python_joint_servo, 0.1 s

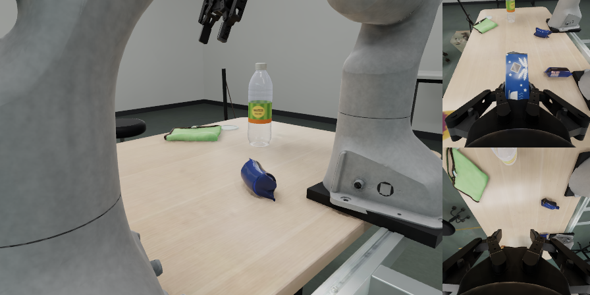R joints 2 -37 -3 -157 24 119 37, 340 -180 287, 2 38 -92, -100 8 1, 66. L joints -5 -6 29 -157 -43 124 104, 327 264 130, -1 -66 -75, -100 2 -1, 47. Camera -239 281 256, 74 -61 -29, -64 -77 -1
right.servo_j([0.034, -0.642, -0.054, -2.743, 0.414, 2.078, 0.647])
right.gripper.move(0.066)
left.servo_j([-0.081, -0.101, 0.498, -2.742, -0.751, 2.169, 1.809])
left.gripper.move(0.047)

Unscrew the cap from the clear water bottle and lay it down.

right.servo_j([-0.018, -0.619, -0.057, -2.704, 0.322, 2.056, 0.648])
left.servo_j([-0.053, -0.070, 0.511, -2.731, -0.665, 2.234, 1.801])
